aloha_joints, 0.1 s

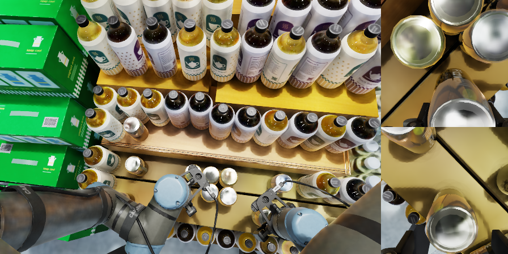R joints -47 -131 -159 18 91 -3, 264 -237 130, 0 0 -100, 71 -70 0, 88. L joints -110 -124 -141 -6 91 25, 300 61 140, -1 0 -100, -71 -71 0, 65. Camera 288 -30 950, 31 12 -94, 14 -99 -8
[-1.913, -2.156, -2.468, -0.106, 1.592, 0.438, 0.74, -0.825, -2.283, -2.777, 0.321, 1.589, -0.050, 1.00]

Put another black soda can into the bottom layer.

[-1.922, -2.179, -2.447, -0.104, 1.592, 0.429, 0.28, -0.823, -2.319, -2.769, 0.345, 1.587, -0.048, 1.00]
